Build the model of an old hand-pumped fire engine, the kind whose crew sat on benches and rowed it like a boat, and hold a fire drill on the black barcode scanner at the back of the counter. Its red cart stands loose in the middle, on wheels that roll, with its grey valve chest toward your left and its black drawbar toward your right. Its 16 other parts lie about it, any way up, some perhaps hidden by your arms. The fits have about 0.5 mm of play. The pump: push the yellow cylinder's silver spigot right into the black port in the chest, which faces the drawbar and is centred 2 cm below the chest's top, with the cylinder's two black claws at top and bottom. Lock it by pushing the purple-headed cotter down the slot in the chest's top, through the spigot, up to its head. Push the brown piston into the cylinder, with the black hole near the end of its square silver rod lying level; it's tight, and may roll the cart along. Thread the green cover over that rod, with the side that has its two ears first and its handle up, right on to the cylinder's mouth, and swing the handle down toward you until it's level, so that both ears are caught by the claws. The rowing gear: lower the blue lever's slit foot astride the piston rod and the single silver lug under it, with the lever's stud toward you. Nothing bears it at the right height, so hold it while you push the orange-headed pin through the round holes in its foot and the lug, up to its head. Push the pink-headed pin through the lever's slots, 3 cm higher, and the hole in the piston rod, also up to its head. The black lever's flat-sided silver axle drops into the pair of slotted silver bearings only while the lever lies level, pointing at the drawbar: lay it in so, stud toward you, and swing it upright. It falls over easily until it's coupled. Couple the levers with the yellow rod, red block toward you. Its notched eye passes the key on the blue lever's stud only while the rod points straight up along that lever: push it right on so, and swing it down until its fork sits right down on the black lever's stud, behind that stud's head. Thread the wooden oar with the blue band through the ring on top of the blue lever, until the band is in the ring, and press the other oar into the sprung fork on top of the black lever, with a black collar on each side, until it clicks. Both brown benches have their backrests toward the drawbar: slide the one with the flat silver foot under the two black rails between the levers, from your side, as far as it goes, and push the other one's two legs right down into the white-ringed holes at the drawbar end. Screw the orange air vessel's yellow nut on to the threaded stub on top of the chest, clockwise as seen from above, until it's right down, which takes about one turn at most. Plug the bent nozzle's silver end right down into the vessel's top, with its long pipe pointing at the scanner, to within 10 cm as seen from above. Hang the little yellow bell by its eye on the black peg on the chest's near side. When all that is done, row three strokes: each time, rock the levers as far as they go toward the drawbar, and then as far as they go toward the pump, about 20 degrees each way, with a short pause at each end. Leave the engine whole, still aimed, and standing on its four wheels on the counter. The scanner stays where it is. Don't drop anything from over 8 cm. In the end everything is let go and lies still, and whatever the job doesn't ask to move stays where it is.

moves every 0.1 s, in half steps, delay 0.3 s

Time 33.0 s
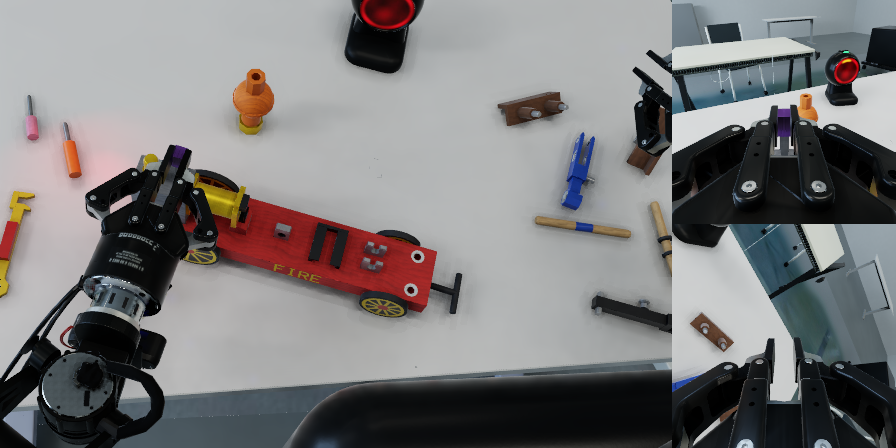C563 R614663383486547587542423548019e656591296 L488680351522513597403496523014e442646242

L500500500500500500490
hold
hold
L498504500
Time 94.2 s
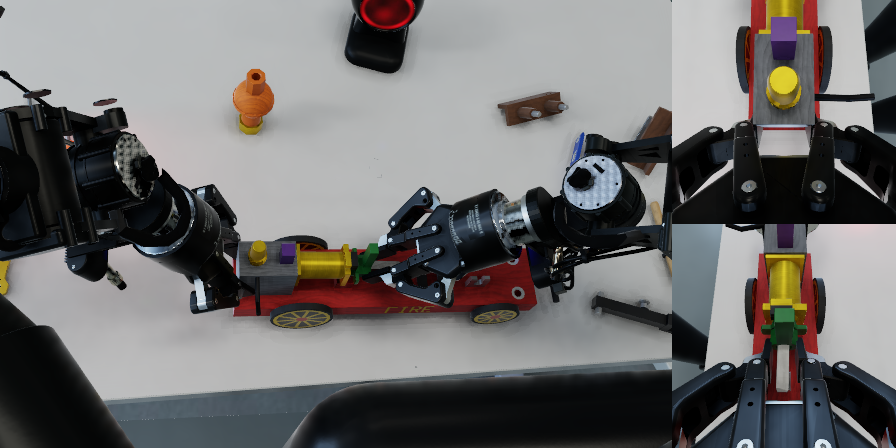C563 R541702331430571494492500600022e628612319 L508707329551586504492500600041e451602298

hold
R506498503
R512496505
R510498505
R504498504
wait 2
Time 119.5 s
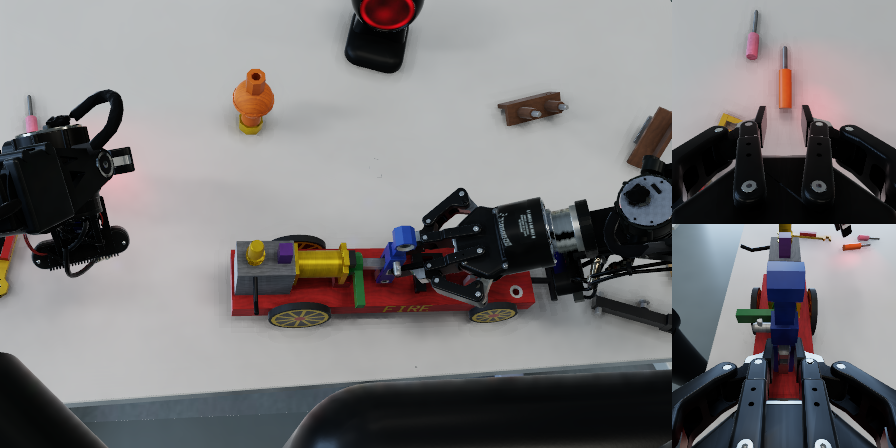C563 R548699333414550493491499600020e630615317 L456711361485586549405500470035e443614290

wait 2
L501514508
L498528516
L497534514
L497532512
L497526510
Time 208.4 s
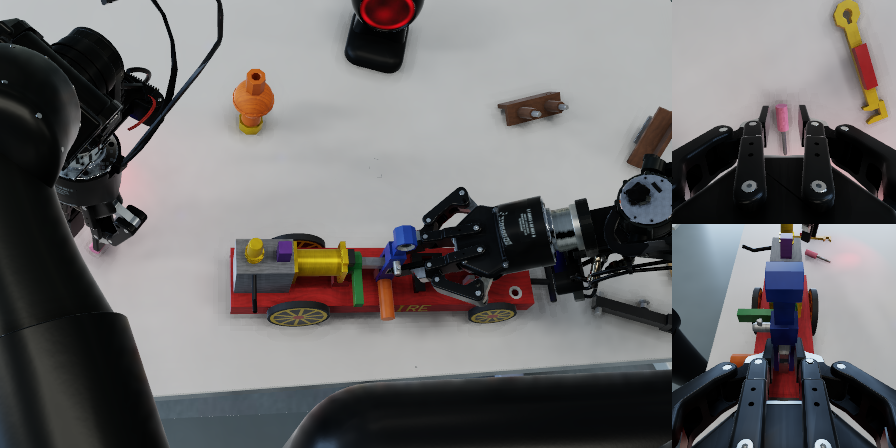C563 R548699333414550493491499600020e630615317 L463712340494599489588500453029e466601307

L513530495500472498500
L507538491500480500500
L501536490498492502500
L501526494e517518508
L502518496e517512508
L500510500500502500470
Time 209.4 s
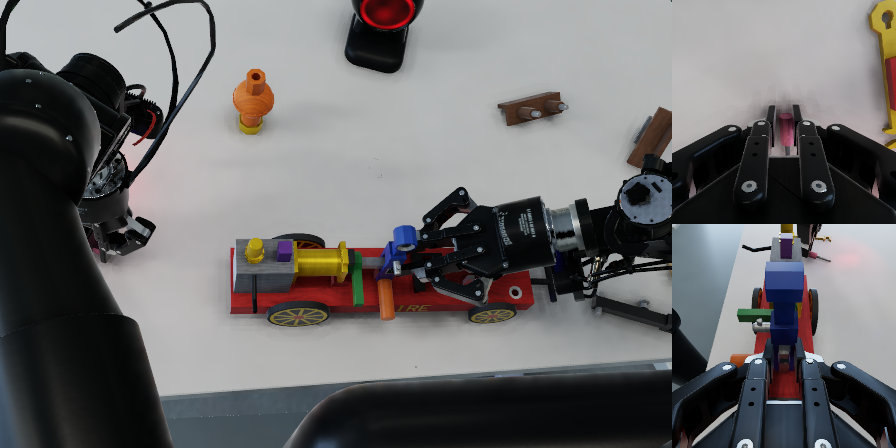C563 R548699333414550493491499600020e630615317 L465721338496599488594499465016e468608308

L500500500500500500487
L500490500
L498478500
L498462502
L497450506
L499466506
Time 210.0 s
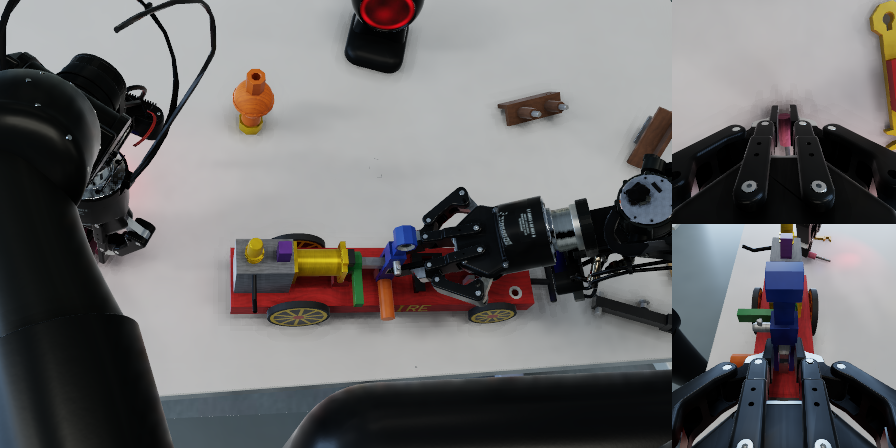C563 R548699333414550493491499600020e630615317 L465720338497599488594499465013e468607308

L497484508e510484503
L498496504e512492503
L504496504
L503496506
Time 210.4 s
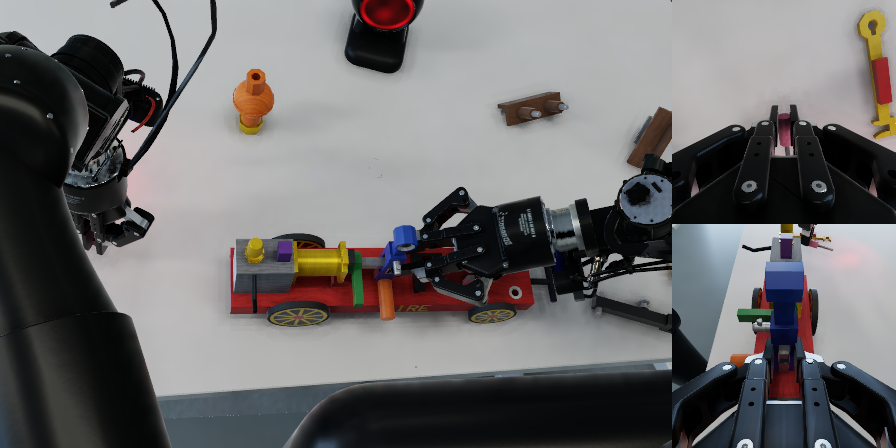C563 R548699333414550493491499600020e630615317 L465714338497599488594499465013e467601307

L500496504
hold
hold
hold
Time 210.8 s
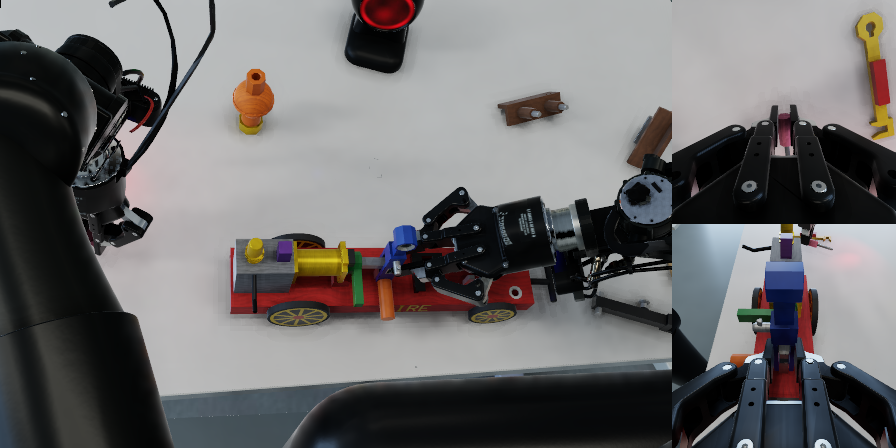C563 R548699333414550493491499600020e630615317 L465714338496599488594499465013e468601308

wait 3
L510476497
L517452494500498498490
L539430488503494494490
L560422480505492490490
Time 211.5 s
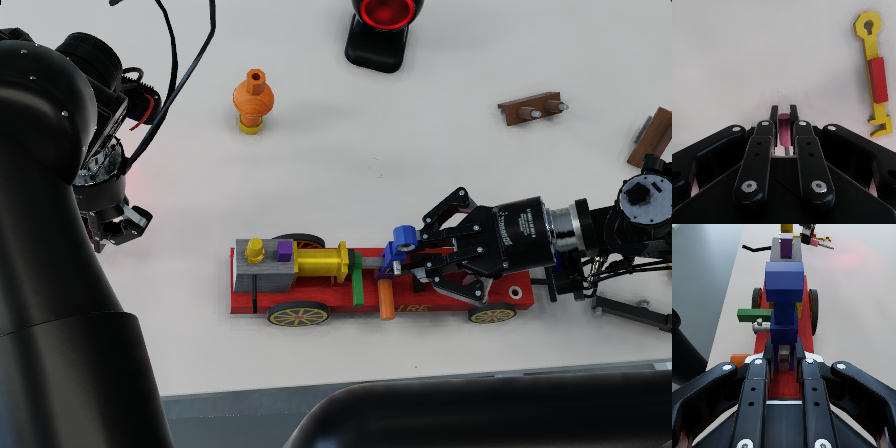C563 R548699333414550493491499600020e630615317 L465713338496599488594499465013e468599307

L573414477505490488490e514408475
L575410477505490486490e521408470
L572410479505490486490
L575412477506488484490
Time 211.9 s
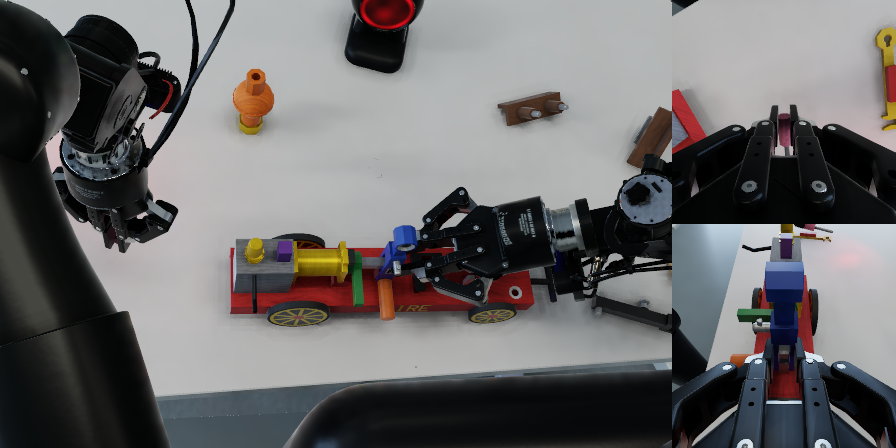C563 R548699333414550493491499600020e630615317 L475700333503599489595494471013e467586304

L575420473506486484490
L581428472506486484490
L590446466504488482490
L596460465504488482490
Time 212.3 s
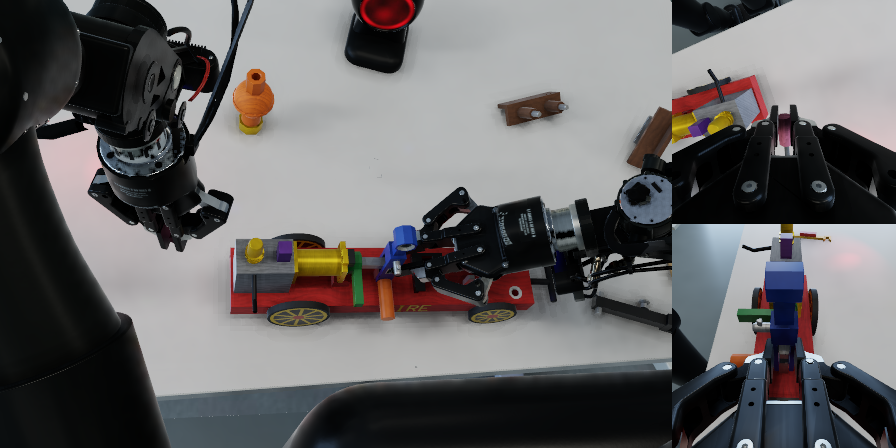C563 R548699333414550493491499600020e630615317 L490683328515599492597484480013e470570297

L598490459502486482490
L599512457502488484490
L593538455497490486490
L589556454498490484490
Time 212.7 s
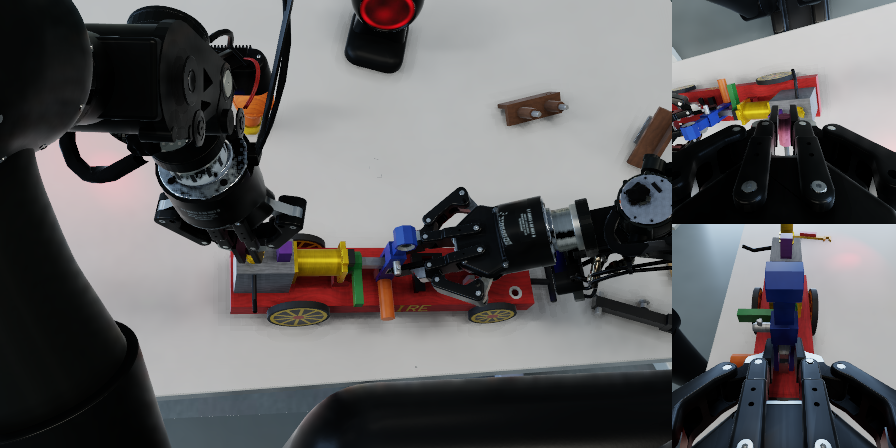C563 R548699333414550493491499600020e630615317 L510673321530595497595470491013e473562291

L585572450496490484490
L583576448493490485490
L575572451493494489490
L569566454493496491490
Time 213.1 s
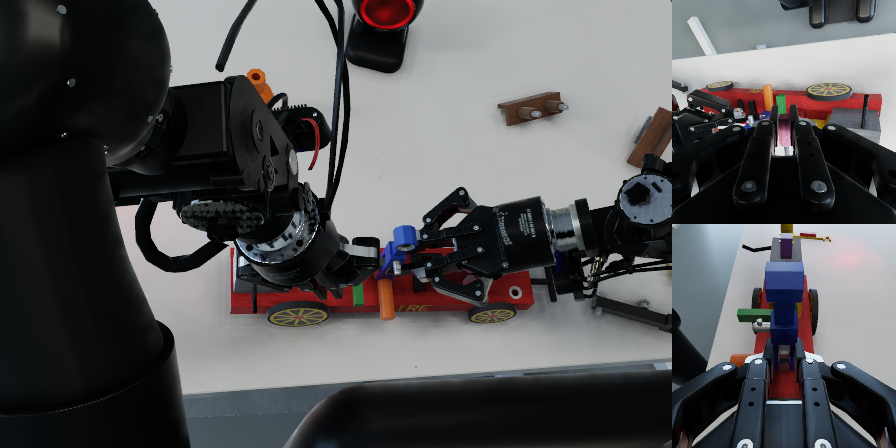C563 R548699333414550493491499600020e630615317 L529680315542591503591458499013e480566296

L556558477495496491490
L547554492497498494490
L525540514e494556520
L512526525e477542512
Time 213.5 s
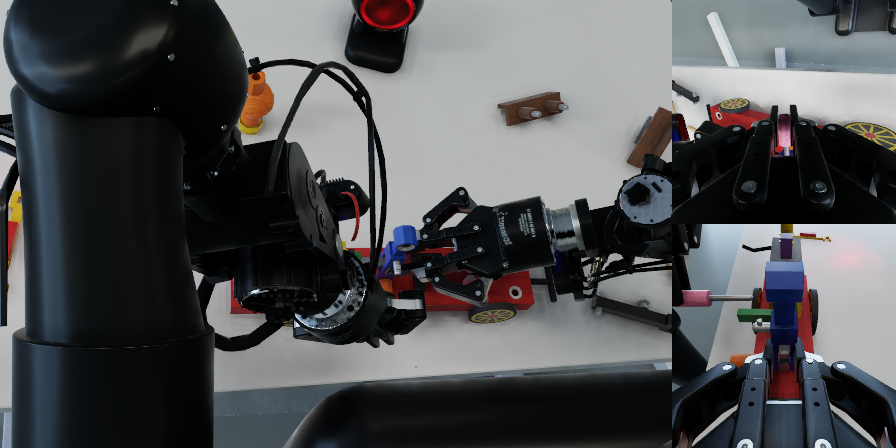C563 R548699333414550493491499600020e630615317 L544693308549587504587451505013e487579306

L500514522
L499506506
L500504496
L500502496
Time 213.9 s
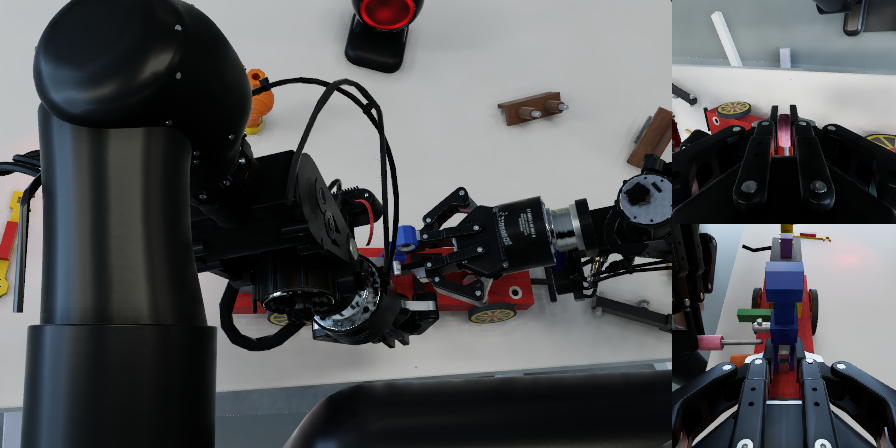C563 R548699333414550493491499600020e630615317 L549700312550586504586449506013e487589310

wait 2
L500502500
L500502502
L499502506
L499502506e478514502
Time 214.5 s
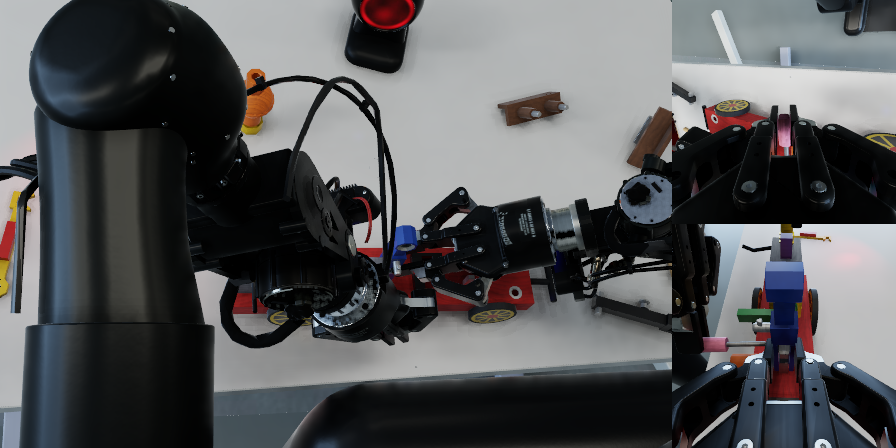C563 R548699333414550493491499600020e630615317 L549700312551586503586449506013e487590310

L497500506e474516502
L497500506
L499500506
L499500506
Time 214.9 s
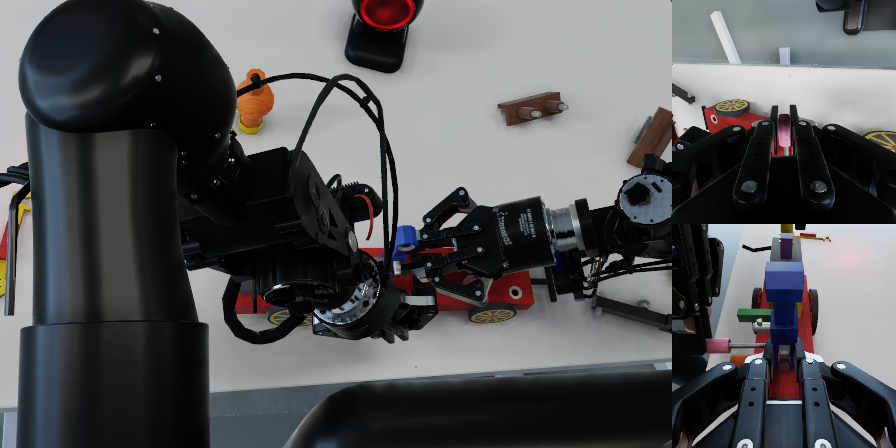C563 R548699333414550493491499600020e630615317 L549700313550586503586450505013e485591310

L499500508e484510500
L499500510e482512500
L499500514
L496502516
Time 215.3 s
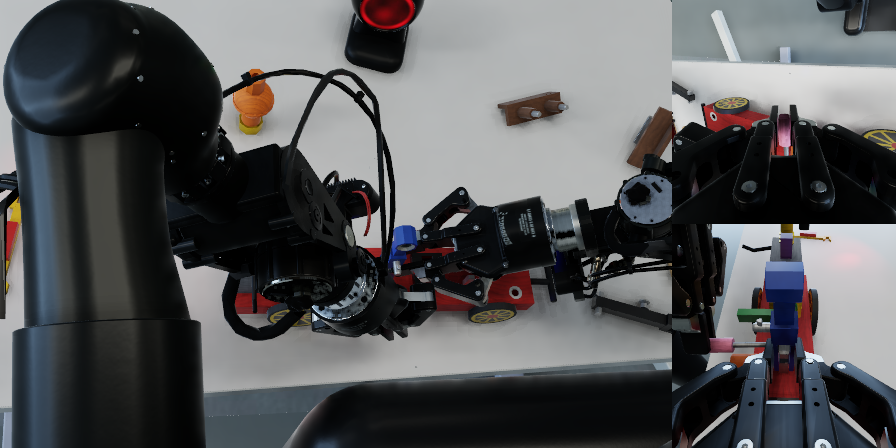C563 R548699333414550493491499600020e630615317 L549700313550586503586450506013e483592310

L497502514
L497502510
L497502512
L497502512e486510499
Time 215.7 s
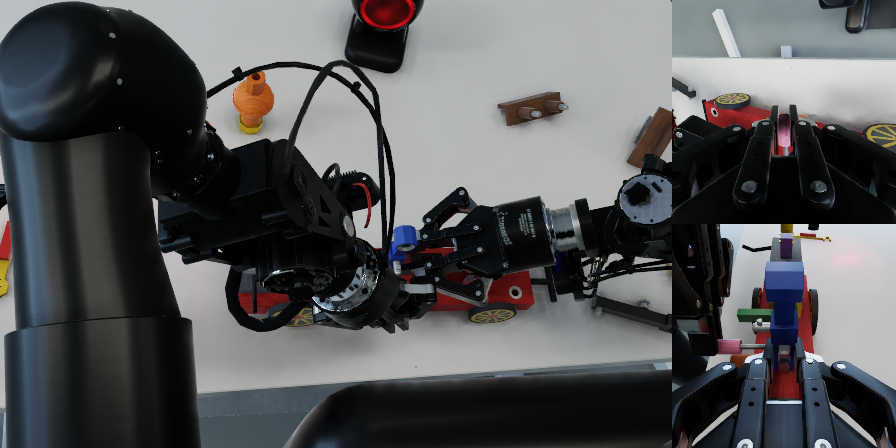C563 R548699333414550493491499600020e630615317 L549700315551586503586449506012e481593310

L497500510e484512498
L497500510
L497502514
L496502516
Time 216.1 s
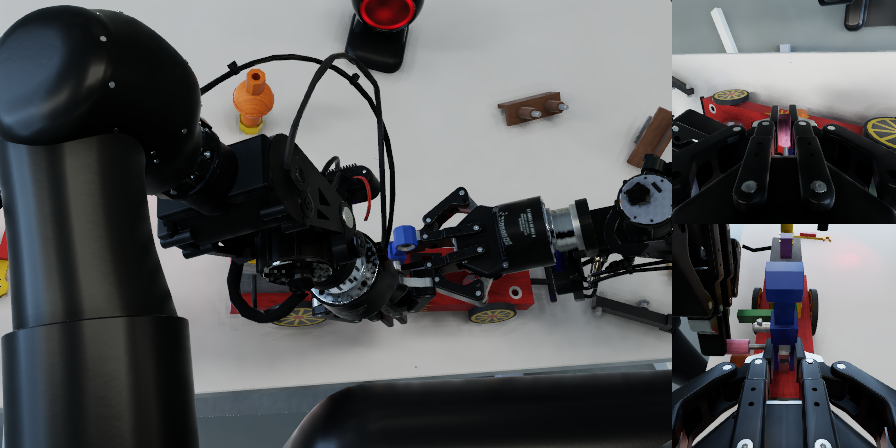C563 R548699333414550493491499600020e630615317 L549700317550586503586449505012e480594310

L496500518
L498500516
L498502516
L497502512e490510499
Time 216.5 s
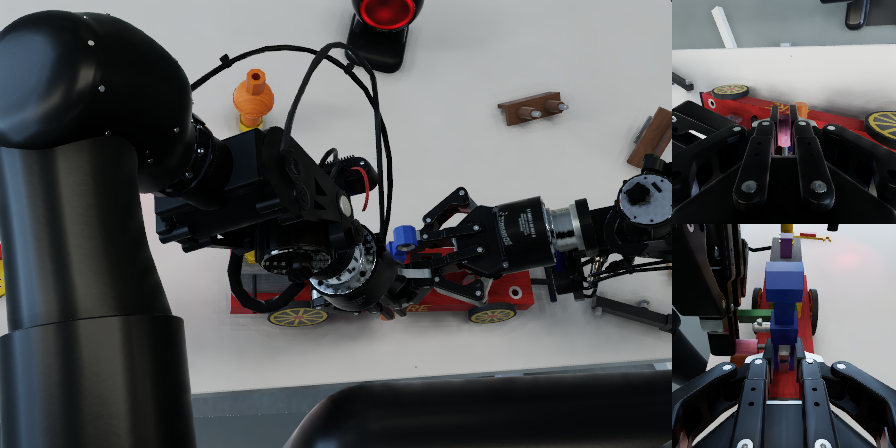C563 R548699333414550493491499600020e630615317 L549700319551586503586449506012e479595310

L497500514e488510499
L498498516
L498500518
L496498518
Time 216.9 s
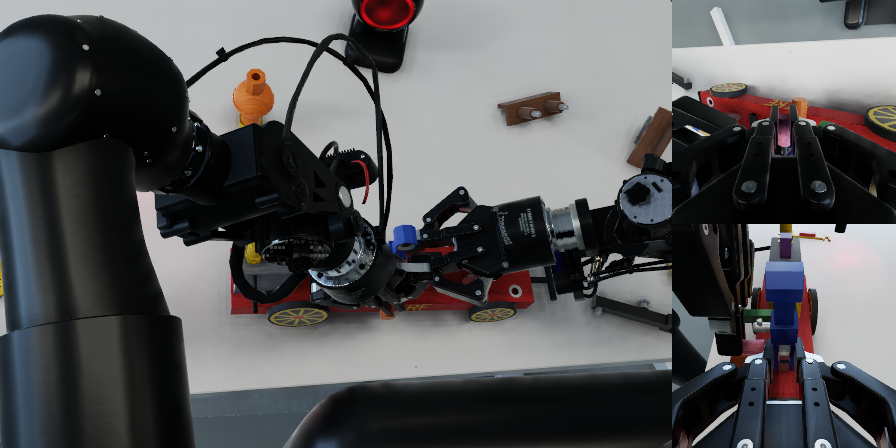C563 R548699333414550493491499600020e630615317 L548701321551586502586449506012e479596310

L496498516
L496498516
L498498516
L498498516
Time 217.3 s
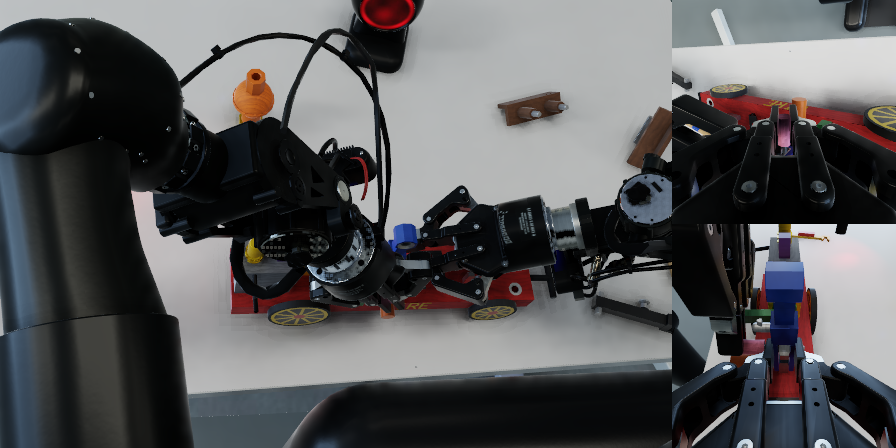C563 R548699333414550493491499600020e630615317 L548701321551586501586449506012e478596310

L497498514
L499498514
L498498516
L499498514
L498498518506496501490
L498496522506494501490
L498496526506494501490
L497496528506496501490
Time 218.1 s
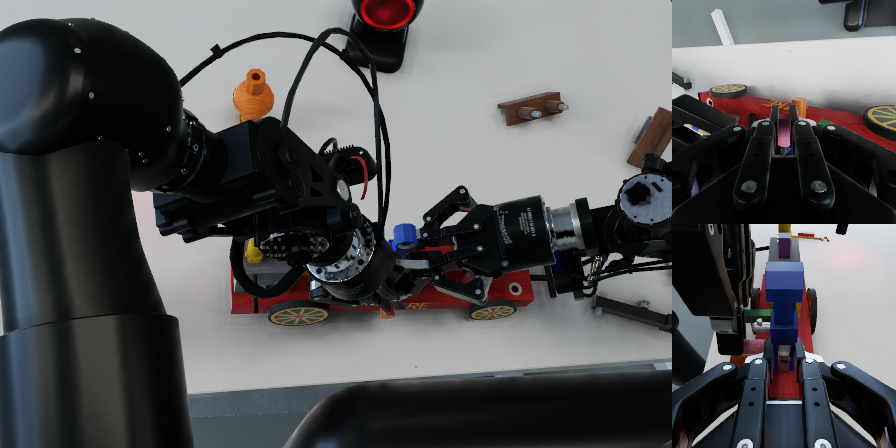C563 R548699333414550493492499600020e630615317 L548701321551586501586449506012e478596310

L497496528
R500500496 L497496528
R501500494 L498496526
R499500494 L498496524e492504499
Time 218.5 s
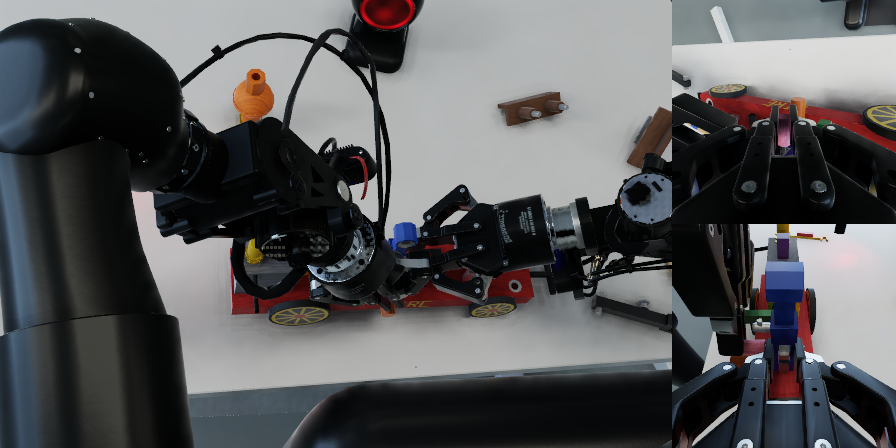C563 R548699334414550494492498600020e630615317 L548701322550586502586450507012e478596310

R499500492 L498496524e492504499
R499500492 L498496524
R499500492 L498496524
R499500492 L498496524
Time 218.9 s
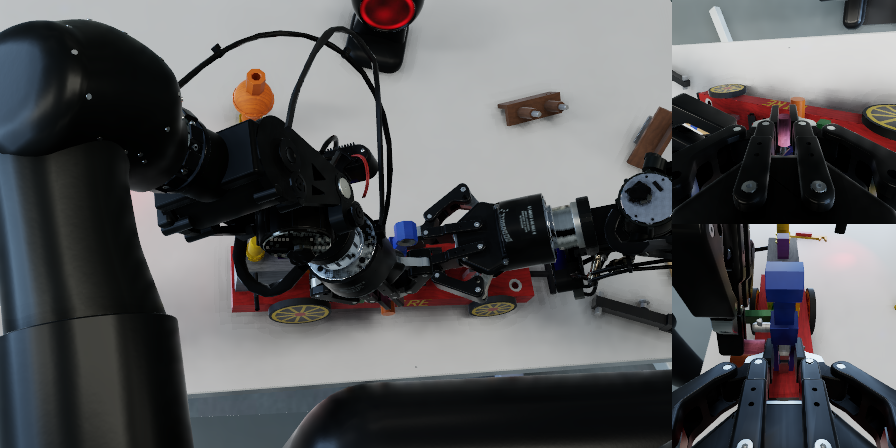C563 R548699334414550494492498600020e630615317 L548701322550587502586450506012e478597310

R499500492 L498496524
R499500492 L498496522
R499500492 L498496522504498498514
R499500492 L498496524504498498509
R499500492 L498496522504496498506
R498500496 L499498508
R498500496 L499498508
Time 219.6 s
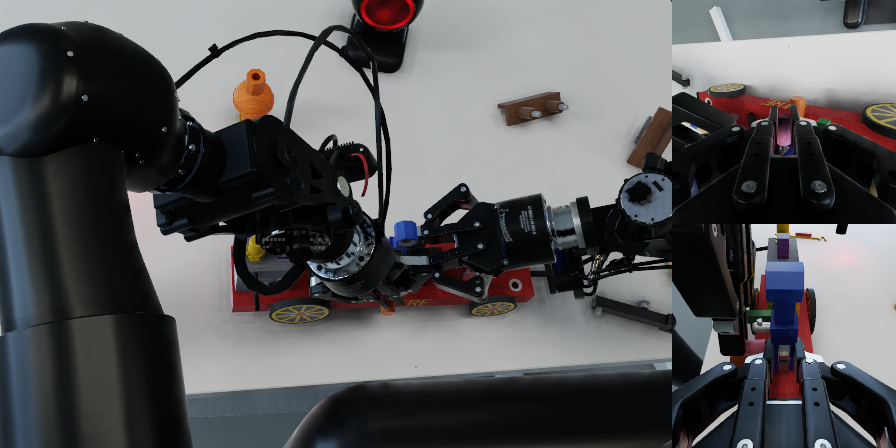C563 R548699334414550494492498600020e630615317 L548701324550586502586450506017e477597310

R500500496 L499498508
R500500496 L499498508
R498500496 L499498508
R498500496 L499498508
R500500496 L499498508
R500500496 L499498508
R498500496 L499498508
R498500496 L499498508
R500500496 L499498508
R500500496 L501498492
R498500496 L504498476
L506498462
L506498456
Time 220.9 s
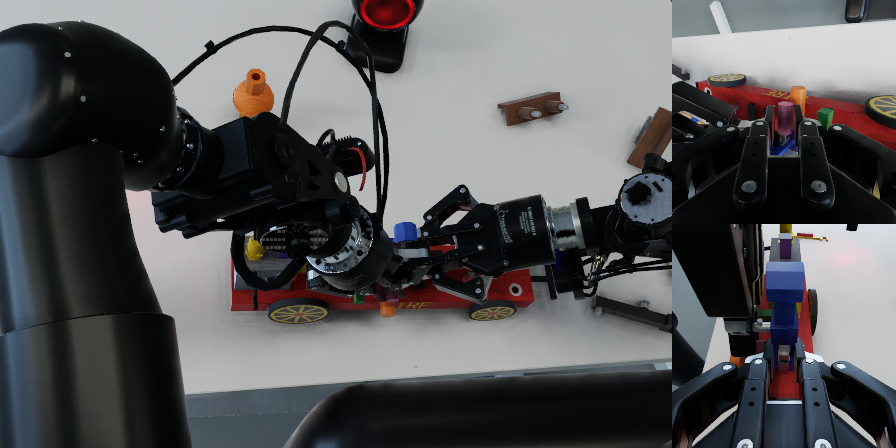C563 R548699334414550494492498600020e630615317 L548701325550586504586449506020e477597310

L504498462
L503498468
L502500482
L501500494
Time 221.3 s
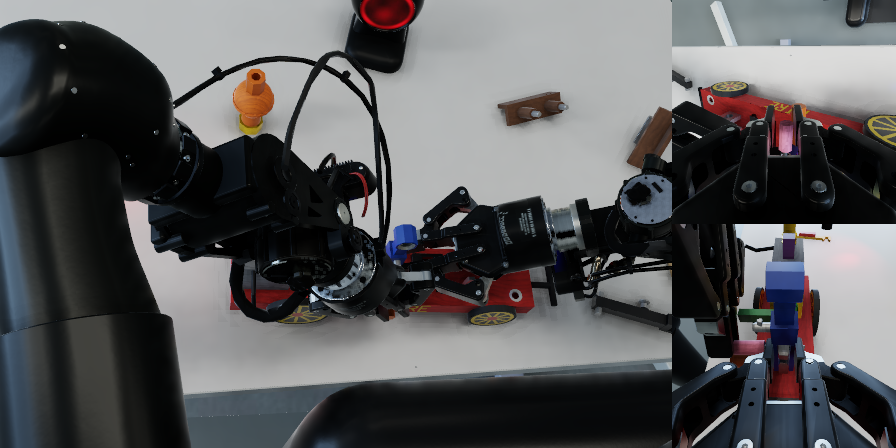C563 R548699333414550493491499600020e630615317 L548701319551586505586449507020e476597310

hold
hold
L500500498500502500479
L500500498500502500479
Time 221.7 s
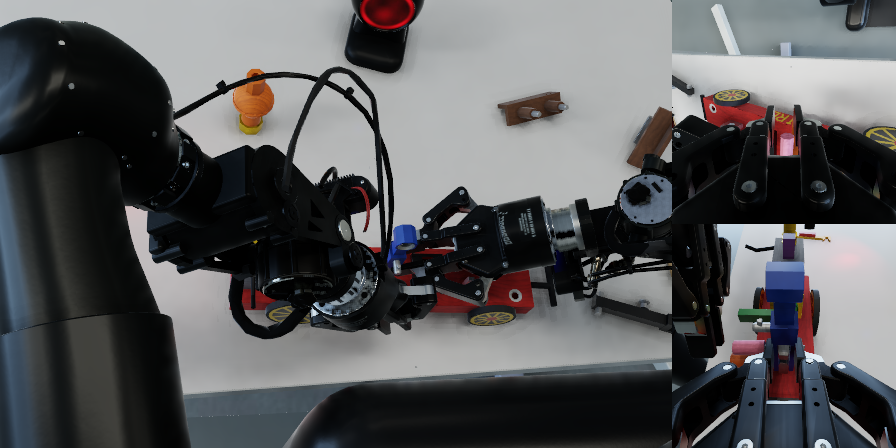C563 R548699333414550493491499600020e630615317 L549700315551586505586449507020e476597310

L500500498500502500490
hold
hold
hold
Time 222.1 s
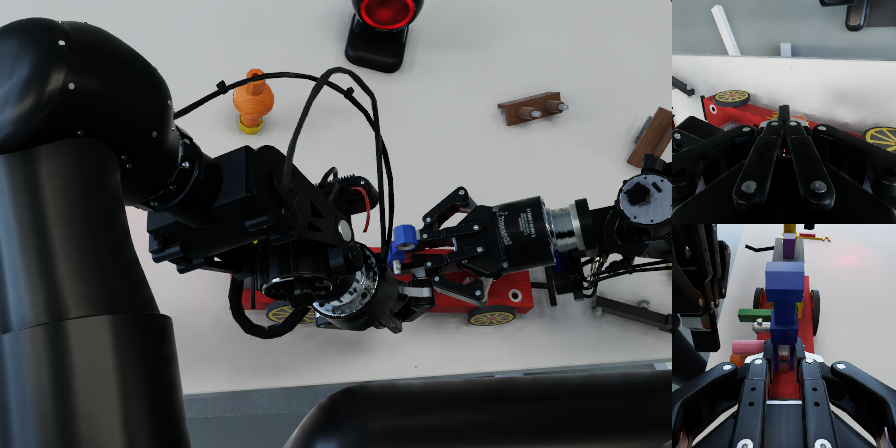C563 R548699333414550493491499600020e630615317 L549700315551586505586449506000e476597310

hold
hold
L500500504
L499500506
L500500504
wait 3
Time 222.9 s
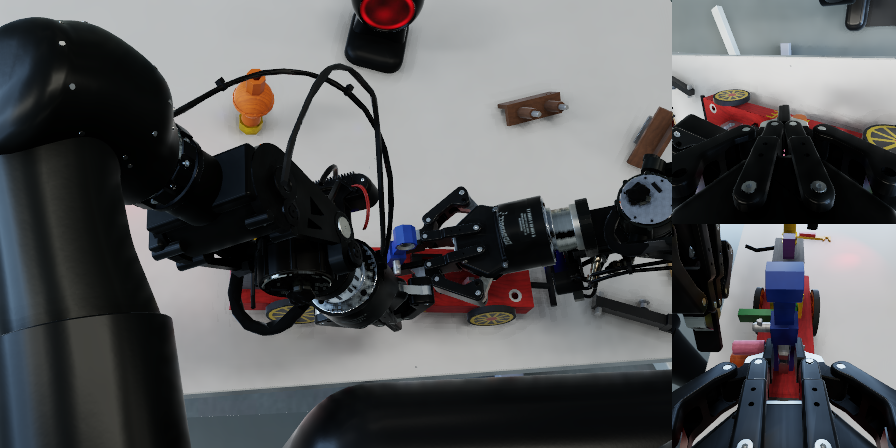C563 R548699333414550493491499600020e630615317 L549700316551586504586449506000e476597310

L499500506
L501500510
L501500514
L501500512
L501500512
L501498512
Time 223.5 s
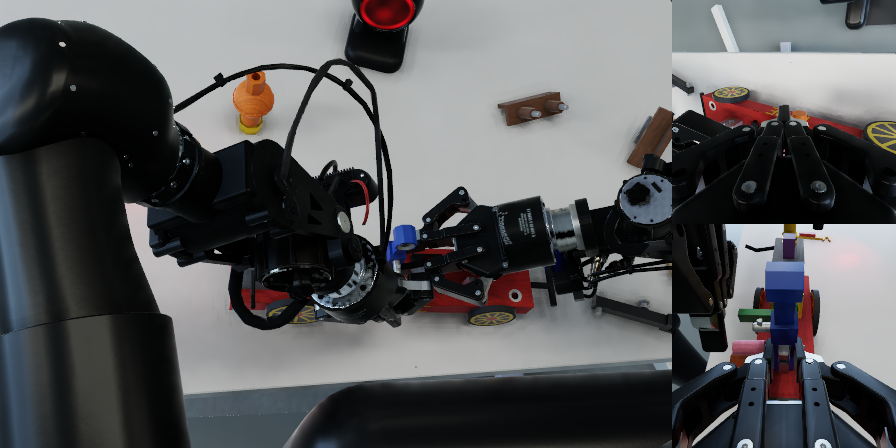C563 R548699333414550493491499600020e630615317 L549700317551586504586449506000e476597310

L500498516
L500500518
L500500500500500500500
L500500500
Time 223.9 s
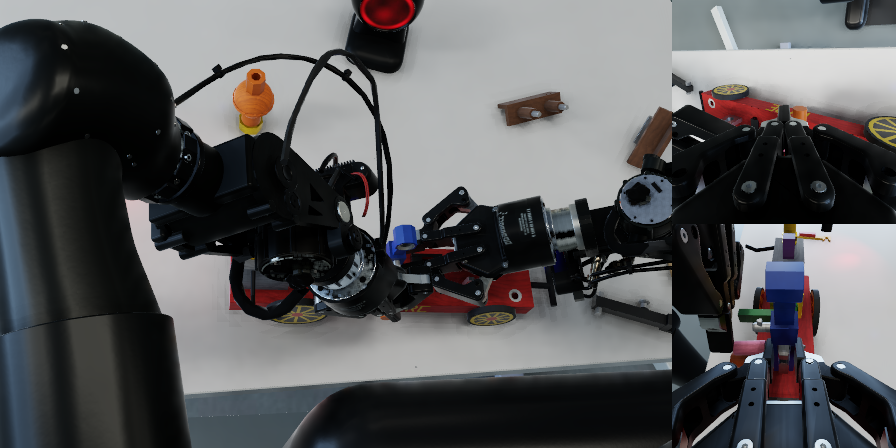C563 R548699333414550493491499600020e630615317 L549701318551586503586449506000e477597310

hold
hold
hold
L499500506
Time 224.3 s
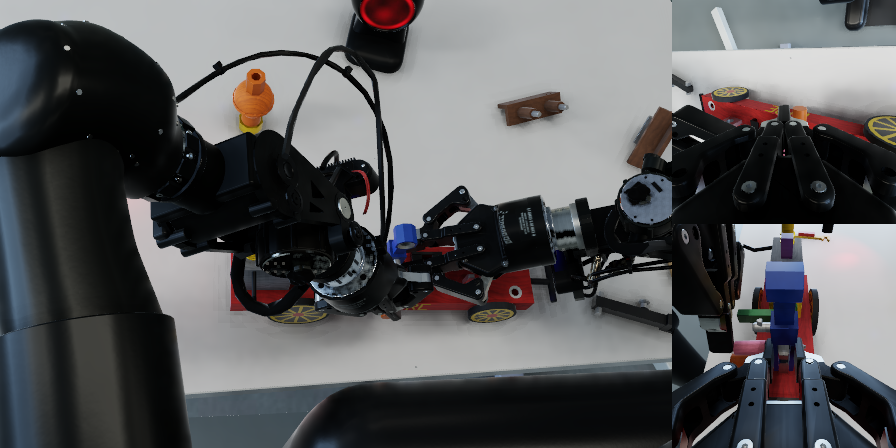C563 R548699333414550493491499600020e630615317 L549701319551586503586449506000e477597310

L499500508
L501500512
L501500514
L500500516
L500500518
L500500500500500500500
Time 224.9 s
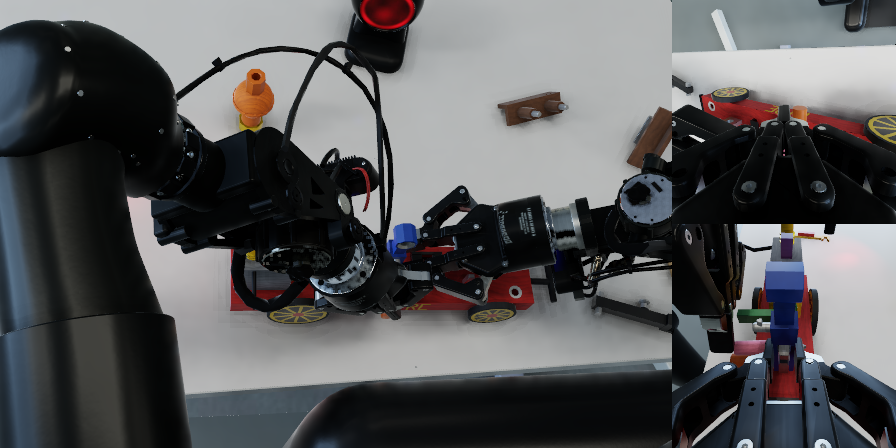C563 R548699333414550493492499600020e630615317 L549701319551586501586449505000e477597310

L500500500
hold
hold
hold
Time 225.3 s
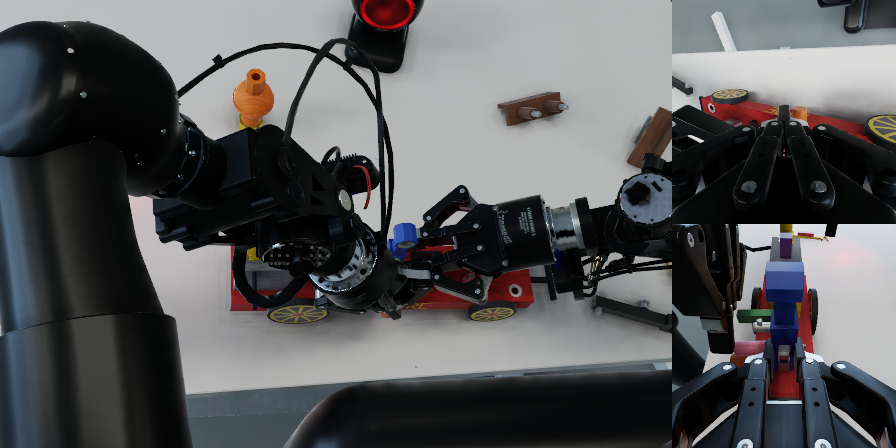C563 R548699333414550494492498600020e630615317 L549701319551586501586449505000e477597310

R500500498498500500514 L491484489
R500500498498500500509 L482470476
R500500500498500500506 L469456485502496500500
R501502506 L460452502504492502500
R501502506 L450448521508486505500
R502500504 L445446533510482505500
R518484506 L436436542514474505500
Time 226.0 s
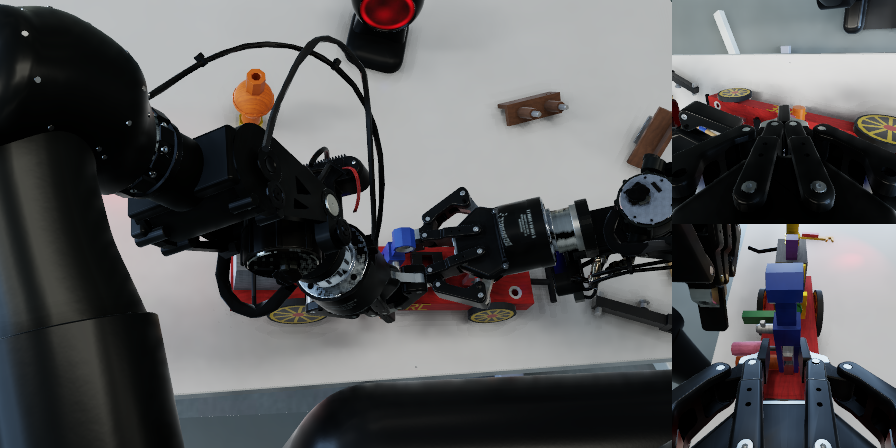C563 R548699332414550492490500600028e630615317 L545695317551586503586449506000e472591307

R533470507 L427428547518470506500
R545464514506502499500 L425426549520466504500
R546464518513502495500 L425428551522464502500
R554464525521502492500 L425436549522464500500
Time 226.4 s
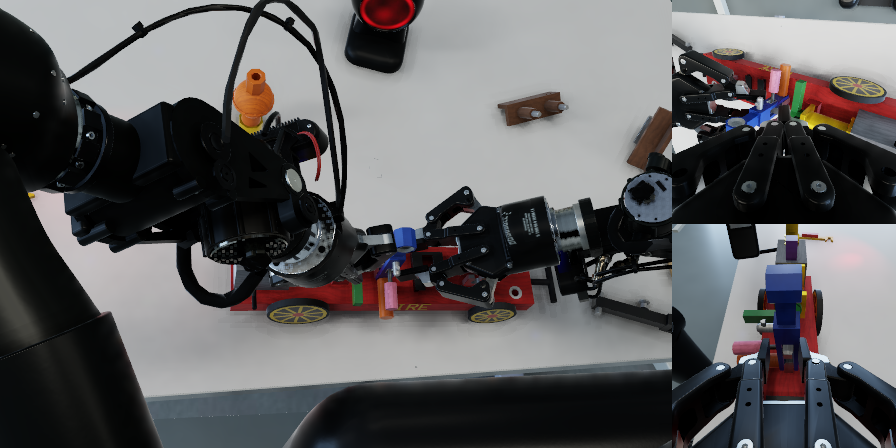C563 R550697332414550492491501600028e632613317 L533683324546587518586451516000e463581300

R561464534527502489500 L423440551524462500500e467468445
R572462541536502481500 L421450551524462500500e471478451
R580458546544502476500 L423454553524466498500
R580454548547500472500 L417466552525466494500
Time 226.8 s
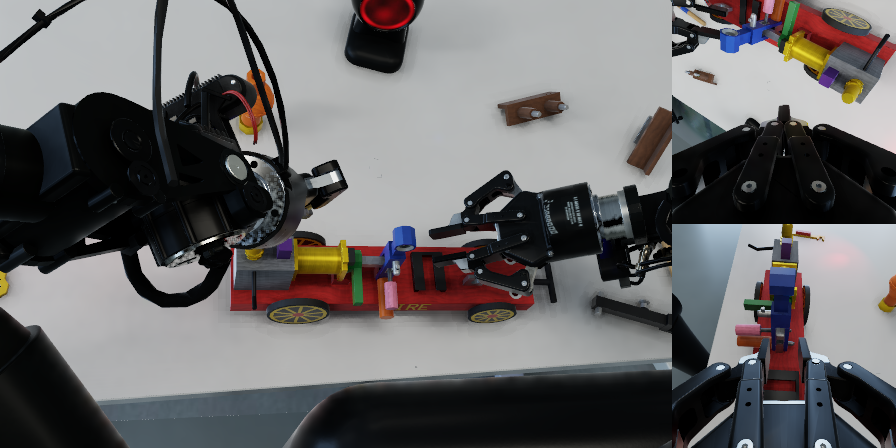C563 R560691335416554497491490599028e639604314 L517670335536583543581449530000e453574288

R578456548547498470500 L412474556527464495500
R574458547549496469500 L410490554525466494500
R574464543547496466500 L409502552523468492500
R572472541544496462500 L405514553521470492500
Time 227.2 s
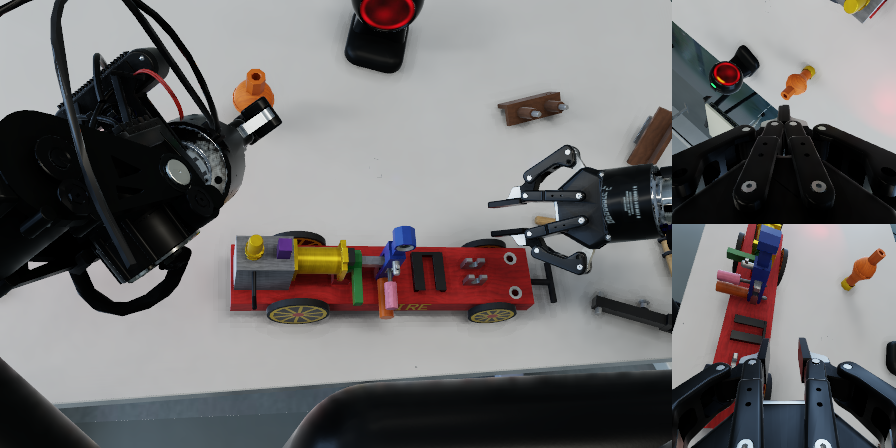C563 R575685343428568515485463592028e646591307 L500660347523571566571441539000e447573281

R572478543544496460500 L405524553519472492500e487536513
R570486541540492458500 L411528548515478493500e493532515
R571494539536492455500 L424526541512482497500
R569502539535492453500 L438522534508488497500
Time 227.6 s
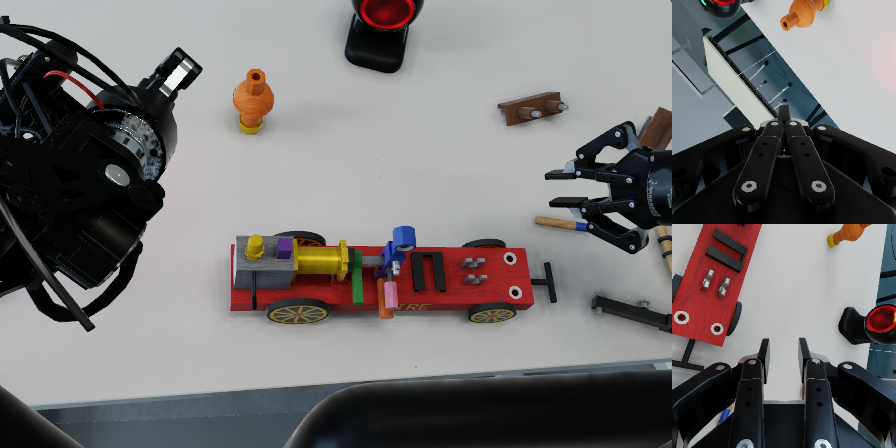C563 R591680351447577537467442575028e651582298 L482659360510556582558429541000e442579279

R567508535531490451500 L451522527506492497500
R565518532527490448500 L473516513
R565524532525490448500 L492514499
R564538528519492446500 L505508494
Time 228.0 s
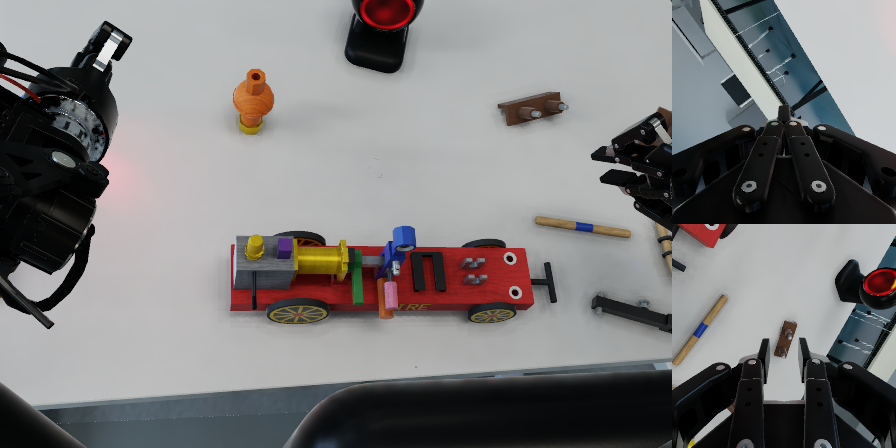C563 R605680359468578553446439558028e651579296 L468661368503548588552424540000e441584281

R568544529515492445500 L504504496
R568550529511492445500e450546556 L504504496
R574552529509494445500 L504504496
R570554529505496452500 L502504498e507492507
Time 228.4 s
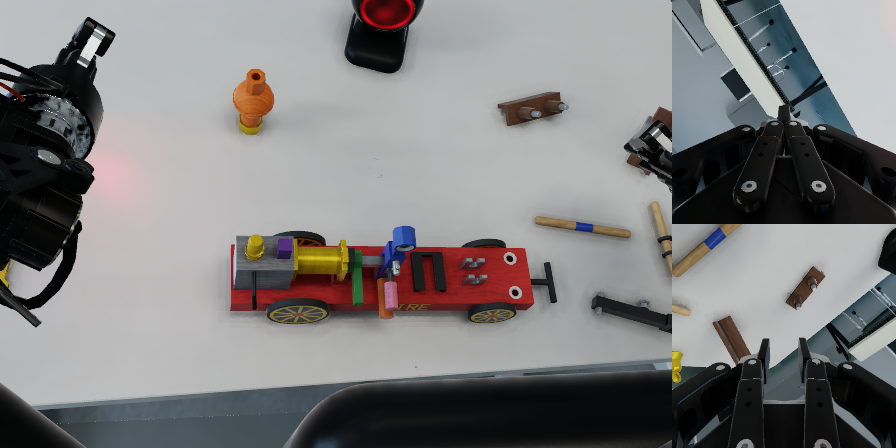C563 R620684367495573568422455543028e644580304 L464663370501546589550423540000e440586281

R566552528504498458500 Le509492507
R555546531503498468500 L504496502
R556548525502504476500e514570501 L502496502
R538546524499502486500e508558501
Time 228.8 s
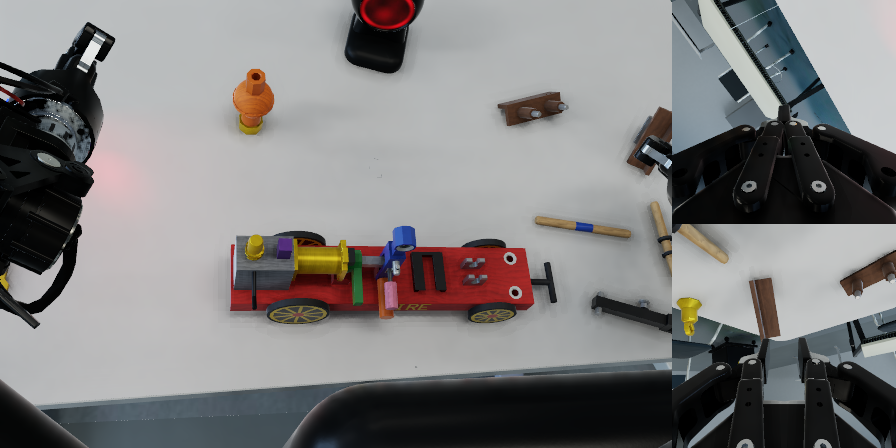C563 R636694375520564574408488536028e634592315 L464664370501547588550423540000e440586282

R522542522
R513524511
R504510502
hold
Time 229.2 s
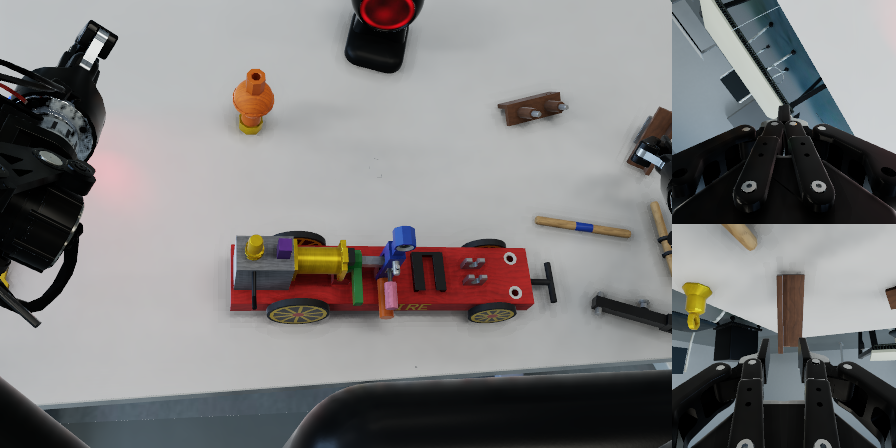C563 R644702381529560575407500536028e636604315 L464663370501547588550423540000e441586282

hold
hold
R507510511
R512518523
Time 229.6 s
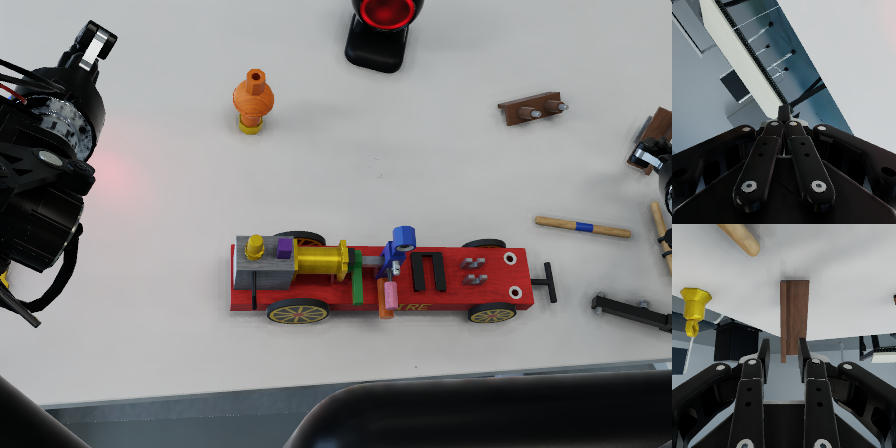C563 R645704382529560575407500536028e635607316 L464663370501547588550423540000e441585282

R514520525
R512520523
R508516517
R505512511
R502508504500500500471
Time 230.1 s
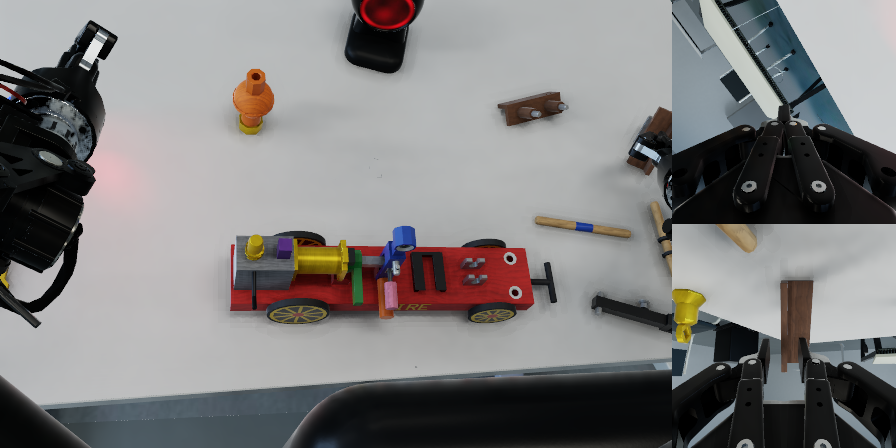C563 R647707387529560575407500536028e635610316 L464663370501547588550423540000e441585282

R502504502500500500471e509508495
R500500500500500500484e509504495
R506500497500502500495
R506500497500502500495
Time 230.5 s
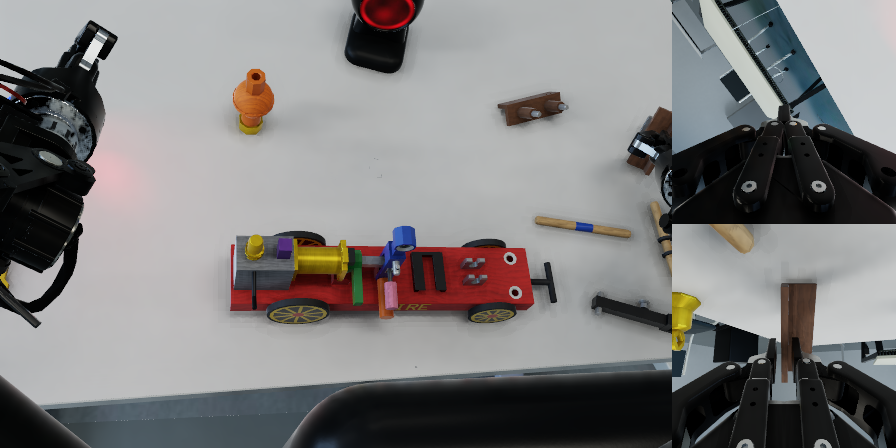C563 R648709389529560575407500536011e634613316 L464663370501547588550423540000e441585282

R506500499500502500495
R504488500
R502478500
R500462504
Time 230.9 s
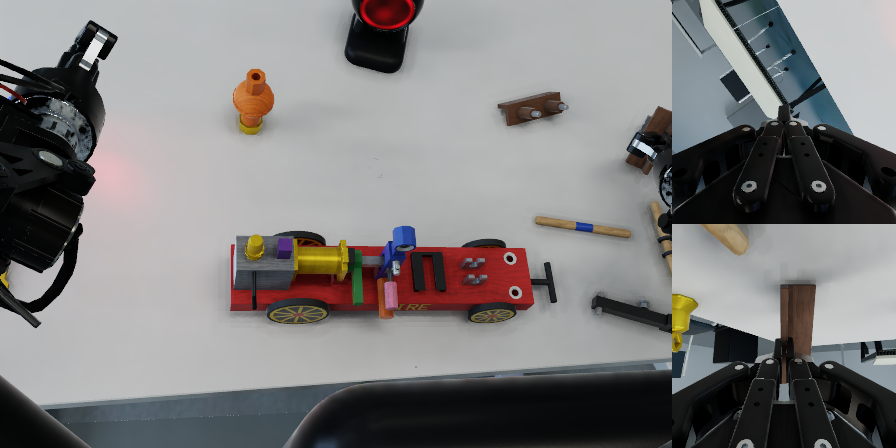C563 R648709389529560575407500536006e635613315 L464663370501547588550423540000e441585282

R500450504
R499464506
R501482506
R500496502
